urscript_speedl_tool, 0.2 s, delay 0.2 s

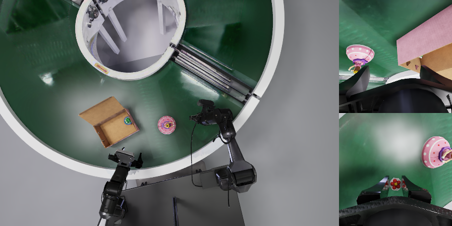R 160 1103 11, -33 94 -7, -94 -32 6, 24. L -180 1033 -152, 14 76 63, -97 -4 26, 80. Camera 1189, 1 100 4, 100 -1 0

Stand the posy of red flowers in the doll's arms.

speedl(in_tool([0.033, 0.068, 0.007, -0.12, 0.06, 0.67]), a=5) # right
rq_move(189) # right
speedl(in_tool([0.000, 0.000, 0.000, 0.00, 0.00, 0.00]), a=5) # left
rq_move(15) # left
